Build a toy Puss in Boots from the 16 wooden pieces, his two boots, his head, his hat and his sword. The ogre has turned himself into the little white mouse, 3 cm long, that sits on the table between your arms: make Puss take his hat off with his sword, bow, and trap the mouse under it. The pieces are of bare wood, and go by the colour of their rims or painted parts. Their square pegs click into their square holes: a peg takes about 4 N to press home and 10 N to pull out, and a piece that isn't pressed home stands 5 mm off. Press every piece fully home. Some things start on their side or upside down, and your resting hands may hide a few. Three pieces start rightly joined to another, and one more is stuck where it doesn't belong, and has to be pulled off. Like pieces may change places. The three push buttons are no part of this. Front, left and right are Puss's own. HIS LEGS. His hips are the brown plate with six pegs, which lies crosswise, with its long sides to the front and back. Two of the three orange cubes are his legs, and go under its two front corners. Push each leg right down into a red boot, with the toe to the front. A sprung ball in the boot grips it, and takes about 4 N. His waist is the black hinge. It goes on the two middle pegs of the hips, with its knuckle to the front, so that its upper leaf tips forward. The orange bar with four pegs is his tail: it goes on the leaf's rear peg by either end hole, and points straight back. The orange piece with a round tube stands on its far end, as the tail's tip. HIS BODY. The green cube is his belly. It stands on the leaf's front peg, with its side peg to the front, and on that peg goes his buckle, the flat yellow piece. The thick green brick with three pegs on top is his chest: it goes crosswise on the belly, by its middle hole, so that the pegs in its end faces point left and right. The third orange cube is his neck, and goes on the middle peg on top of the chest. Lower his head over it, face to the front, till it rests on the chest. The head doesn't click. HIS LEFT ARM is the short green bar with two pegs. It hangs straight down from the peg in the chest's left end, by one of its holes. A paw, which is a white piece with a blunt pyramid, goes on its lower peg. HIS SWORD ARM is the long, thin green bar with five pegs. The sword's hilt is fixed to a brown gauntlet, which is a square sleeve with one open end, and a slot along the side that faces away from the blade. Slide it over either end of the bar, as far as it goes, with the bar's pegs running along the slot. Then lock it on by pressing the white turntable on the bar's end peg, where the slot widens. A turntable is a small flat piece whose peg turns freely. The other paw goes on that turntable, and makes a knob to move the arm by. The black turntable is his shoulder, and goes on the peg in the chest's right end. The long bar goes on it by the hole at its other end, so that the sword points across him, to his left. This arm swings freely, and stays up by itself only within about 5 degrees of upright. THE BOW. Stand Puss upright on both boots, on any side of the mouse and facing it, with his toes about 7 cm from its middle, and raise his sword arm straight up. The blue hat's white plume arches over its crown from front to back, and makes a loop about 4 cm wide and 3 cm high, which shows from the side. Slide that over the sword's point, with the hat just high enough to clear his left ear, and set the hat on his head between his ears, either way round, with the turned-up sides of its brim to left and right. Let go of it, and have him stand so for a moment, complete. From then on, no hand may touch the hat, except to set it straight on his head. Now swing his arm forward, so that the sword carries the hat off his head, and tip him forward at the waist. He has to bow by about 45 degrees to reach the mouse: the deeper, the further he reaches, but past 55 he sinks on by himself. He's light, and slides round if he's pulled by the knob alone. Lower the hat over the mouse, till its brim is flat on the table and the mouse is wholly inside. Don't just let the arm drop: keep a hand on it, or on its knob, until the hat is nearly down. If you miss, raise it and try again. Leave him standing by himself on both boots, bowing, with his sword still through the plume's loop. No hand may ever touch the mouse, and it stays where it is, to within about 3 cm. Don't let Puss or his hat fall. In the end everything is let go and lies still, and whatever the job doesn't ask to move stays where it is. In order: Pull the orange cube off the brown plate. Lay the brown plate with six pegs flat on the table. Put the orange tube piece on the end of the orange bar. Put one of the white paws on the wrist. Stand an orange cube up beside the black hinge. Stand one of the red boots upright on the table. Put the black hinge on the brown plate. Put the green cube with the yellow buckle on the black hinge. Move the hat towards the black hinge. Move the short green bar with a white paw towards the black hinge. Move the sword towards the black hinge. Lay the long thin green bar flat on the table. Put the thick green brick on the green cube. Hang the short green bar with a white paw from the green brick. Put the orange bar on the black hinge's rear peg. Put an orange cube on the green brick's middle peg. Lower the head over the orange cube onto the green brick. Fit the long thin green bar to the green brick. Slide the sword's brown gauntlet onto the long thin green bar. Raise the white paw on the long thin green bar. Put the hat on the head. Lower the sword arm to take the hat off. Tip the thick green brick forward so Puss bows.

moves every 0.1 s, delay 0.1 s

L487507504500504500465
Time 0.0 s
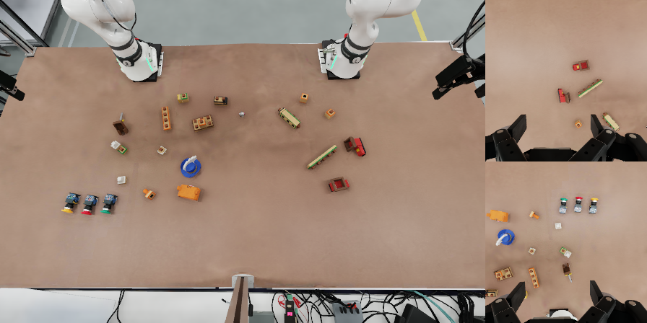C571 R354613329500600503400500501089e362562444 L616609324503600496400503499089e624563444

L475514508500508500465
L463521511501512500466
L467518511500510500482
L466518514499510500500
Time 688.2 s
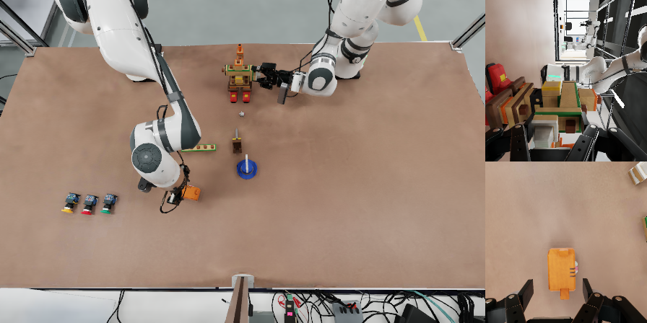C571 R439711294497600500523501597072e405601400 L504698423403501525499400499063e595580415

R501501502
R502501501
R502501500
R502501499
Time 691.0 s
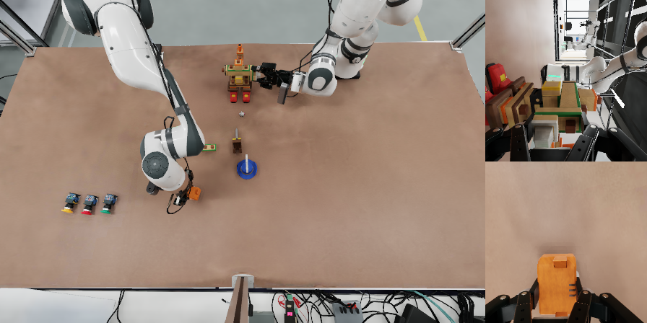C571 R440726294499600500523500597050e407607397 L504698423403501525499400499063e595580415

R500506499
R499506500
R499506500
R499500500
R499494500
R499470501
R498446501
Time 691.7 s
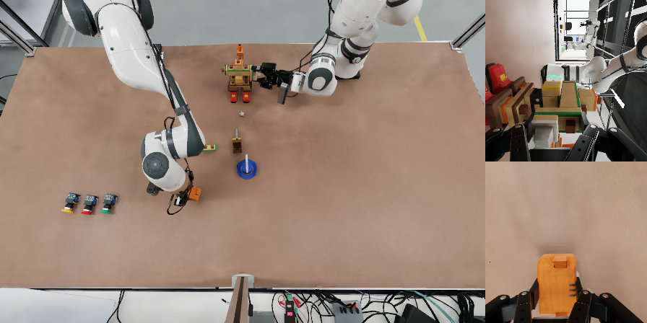C571 R441725293499600499523501597050e407607397 L504698423403501525499400499063e595580415

R497448503
R495456507
R493471510
R492484512501500503490
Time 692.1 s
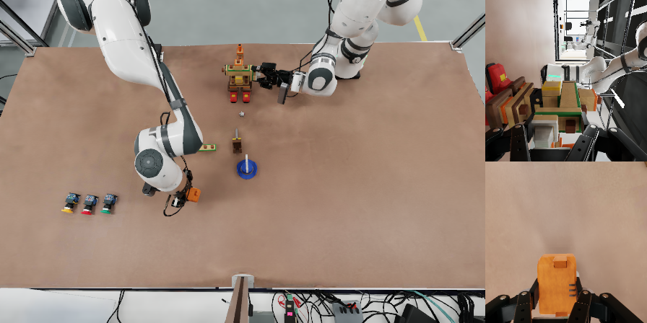C571 R442714291501600499523501597050e406604398 L504698423403501525499400499063e595580415

R492491511501500503490
R494496510
R496497507
R498498504
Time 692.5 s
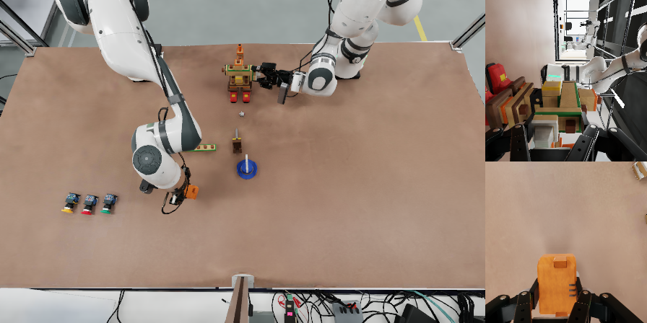C571 R440713294498600500522501597050e406602400 L504698423403501525499400499063e595580415

R499498501
hold
R500499498
R501500498
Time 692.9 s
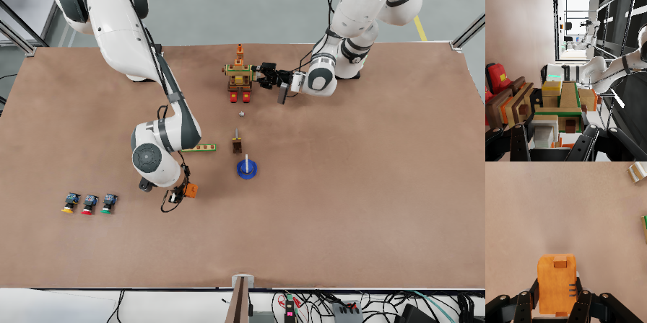C571 R440712294498600500523500597050e406601401 L504698423403501525499400499063e595580415

R501500498
R501501498
R501501498
R501501498
R501501498
R501501498
R503494502500492500490
R504488506500483500490
R508482514500476499490
R511478522501472499490
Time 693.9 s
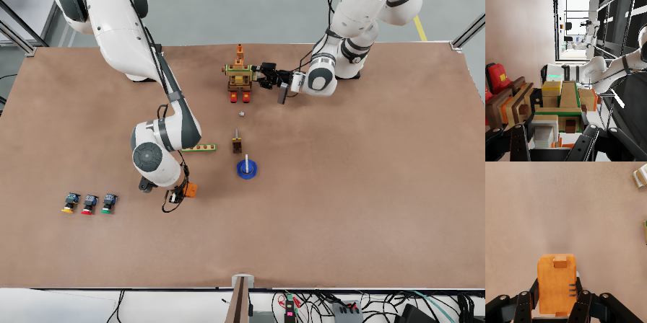C571 R440710294497600499512502599050e405599402 L504698423403501525499400499063e595580415

R512477532501471499490
R513477538502470499490
R513479542502470499490
R513479544502470498490
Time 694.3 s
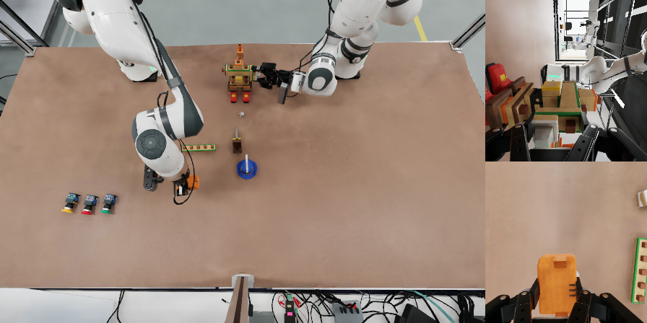C571 R444704302497600499484500599051e404593406 L504698423403501525499400499063e595580415

R513480545501470498490
R514481545501470498490
R514481545500470498490
R515481545500470498490
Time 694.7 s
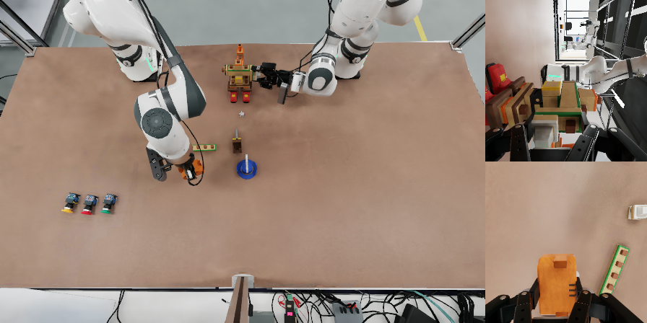C571 R449698314497600500456498590051e401585413 L504698423403501525499400499063e595580415

R515481545500470498490
R515481546500470498490
R516481546499470498490
R516481546499470498490
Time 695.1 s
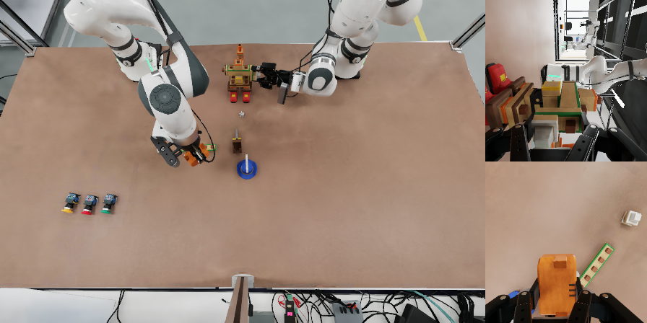C571 R454693327497600501432498573051e397578420 L504698423403501525499400499063e595580415

R516481546499470498490
R516481546500470498490
R510487532500479498490
R510487532500479498490
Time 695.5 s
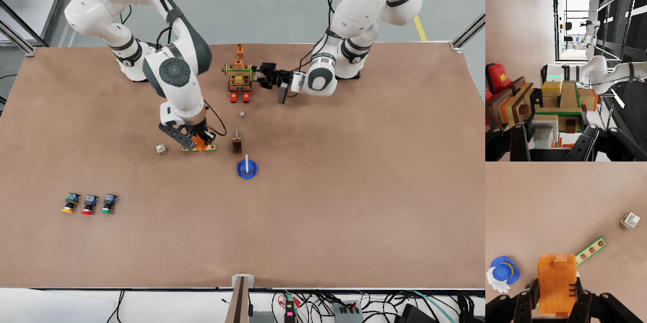C571 R459687340498600500415498552051e393573427 L504698423403501525499400499063e595580415

R510487534500477498490
R508489527500481498490
R511487532499479498490
R512485535499477498490
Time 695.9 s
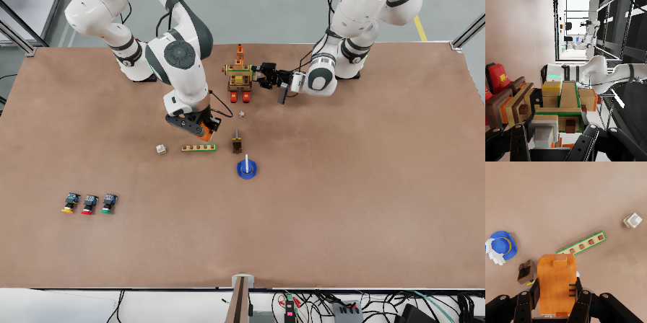C571 R462685348498600500407498536051e390570431 L504698423403501525499400499063e595580415

R510488528500481498490
R511486532500479498490
R512485535500477499490
R508488528500481499490
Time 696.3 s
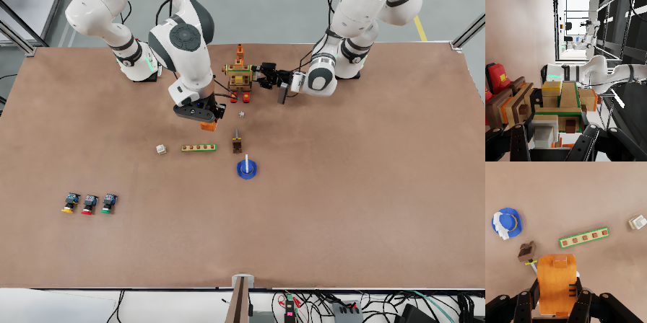C571 R466682357499600500401499516051e387568435 L504698423403501525499400499063e595580415

R510486533500479499490
R510485536500477499490
R507487529500481500490
R508486533501480500490
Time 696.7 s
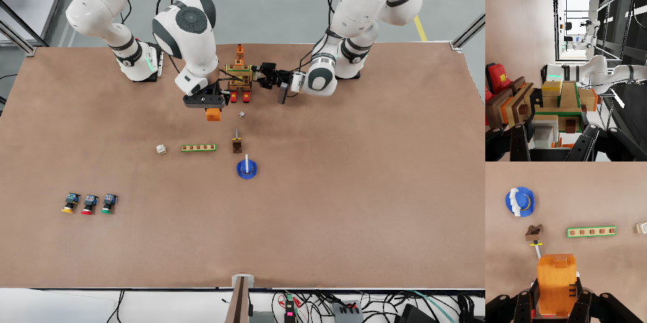C571 R470679366500600499400500497051e385567438 L504698423403501525499400499063e595580415

R510484536501477500490
R507487528501481500490
R509486532500479499490
R510486535500476499490
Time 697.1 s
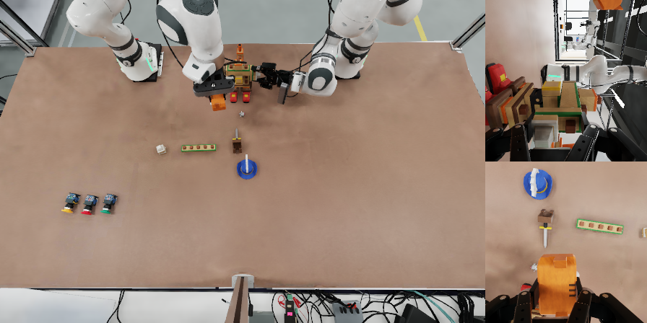C571 R474675375500600499402500478051e383565441 L504698423403501525499400499063e595580415

R512484541500473499490
R513483545501471500490
R514482546501471500490
R514483544500470500490
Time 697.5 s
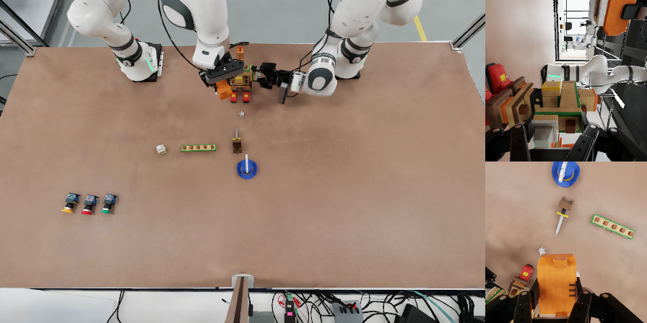C571 R479672387500600500412500453051e381564444 L504698423403501525499400499063e595580415

R513484542500470499490
R513485541500470499490
R512486540500470500490
R512486540500470500490
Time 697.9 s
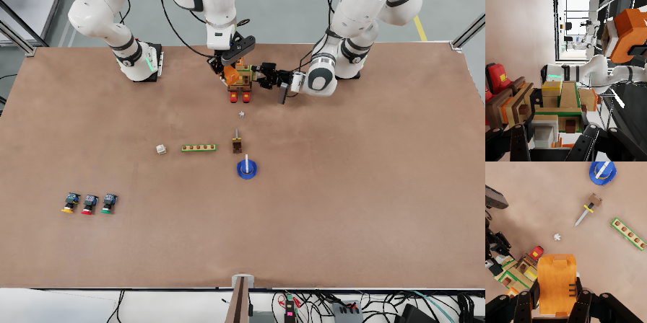C571 R484668400501600500429500430051e379564447 L504698423403501525499400499063e595580415

R512486539500470500490
R512487537500470500490
R508489525501479500490
R508490522501480500490
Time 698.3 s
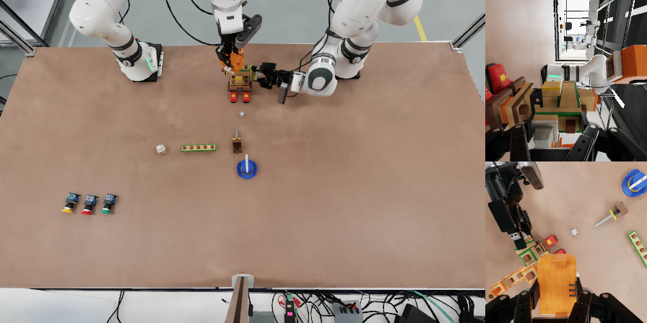C571 R487666411501600500451500413051e378563449 L504698423403501525499400499063e595580415

R508490519501480500490
R509490518501481499490
R510490519501481499490
R509491518501483499490
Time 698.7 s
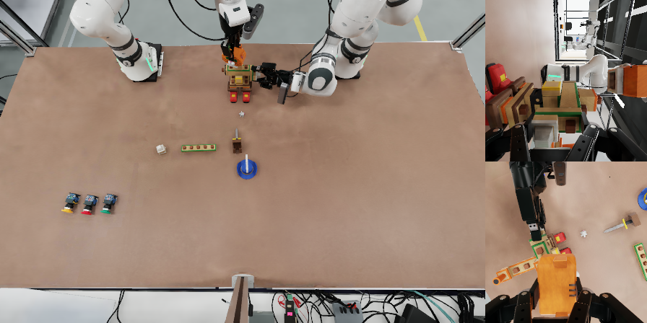C571 R489665416501600500466500406051e378563450 L504698423403501525499400499063e595580415

R508492516501484500490
R507492513501486500490
R506492510501488500490
R506494509501486500490
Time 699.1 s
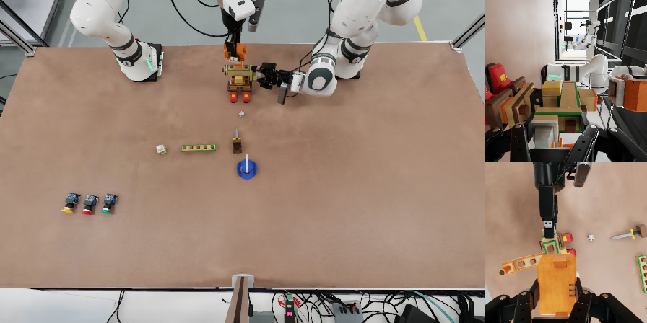C571 R490665420501600500479500402051e378563450 L504698423403501525499400499063e595580415

R507496509501483500490
R507497510501481500490
R506497508501486500490
R506497506501491500490
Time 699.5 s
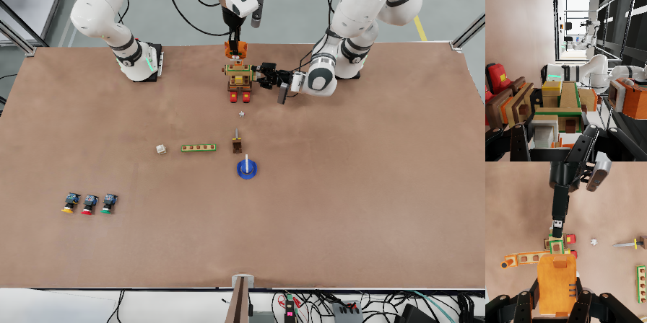C571 R491665422501600500493500400051e378563451 L504698423403501525499400499063e595580415

R505497504501494500490
R505497502501496500490
R505497502501497500490
R505497502501497500490
